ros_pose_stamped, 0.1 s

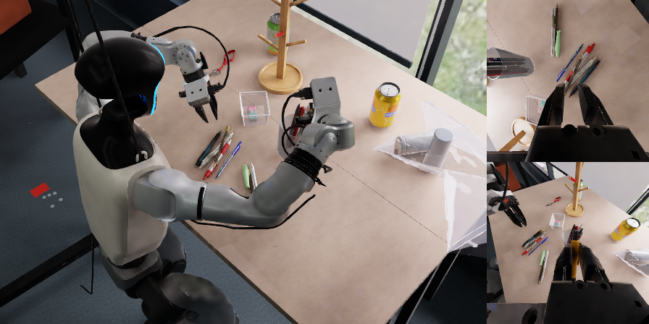R 376 -107 235, 35 77 -54, 91 -42 0, 10. L 261 115 114, 6 -47 -88, -87 41 -28, 19. Camera -222 -687 1069, 37 52 -77, 81 -58 0
right_pose: {position: {x: 0.3763, y: -0.1072, z: 0.2349}, orientation: {x: -0.739, y: -0.472, z: -0.403, w: 0.261}}
right_gripper: {position: 0.0100}
left_pose: {position: {x: 0.2612, y: 0.1146, z: 0.1142}, orientation: {x: 0.492, y: -0.835, z: 0.225, w: 0.099}}
left_gripper: {position: 0.0195}

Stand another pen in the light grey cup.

right_pose: {position: {x: 0.3792, y: -0.1133, z: 0.2440}, orientation: {x: -0.735, y: -0.460, z: -0.418, w: 0.269}}
right_gripper: {position: 0.0000}
left_pose: {position: {x: 0.2540, y: 0.0937, z: 0.1022}, orientation: {x: 0.435, y: -0.881, z: 0.170, w: 0.073}}
left_gripper: {position: 0.0192}
